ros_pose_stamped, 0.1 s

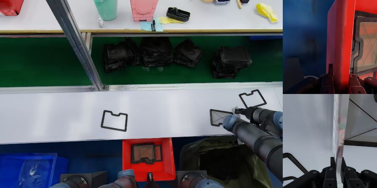R 409 -625 52, 43 -3 -90, 7 100 0, 9. L 50 -81 -84, 42 3 -91, 90 6 42, 15. Camera 146 5 941, 38 -5 -92, -2 -100 4
right_pose: {position: {x: 0.4088, y: -0.6246, z: 0.0523}, orientation: {x: 0.034, y: 0.975, z: -0.008, w: 0.220}}
right_gripper: {position: 0.0085}
left_pose: {position: {x: 0.0505, y: -0.0810, z: -0.0844}, orientation: {x: 0.669, y: 0.711, z: 0.157, w: 0.148}}
left_gripper: {position: 0.0152}

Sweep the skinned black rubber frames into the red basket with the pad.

right_pose: {position: {x: 0.4154, y: -0.6094, z: 0.0532}, orientation: {x: 0.039, y: 0.974, z: -0.009, w: 0.221}}
right_gripper: {position: 0.0000}
left_pose: {position: {x: 0.0506, y: -0.0811, z: -0.0844}, orientation: {x: 0.668, y: 0.712, z: 0.157, w: 0.148}}
left_gripper: {position: 0.0000}
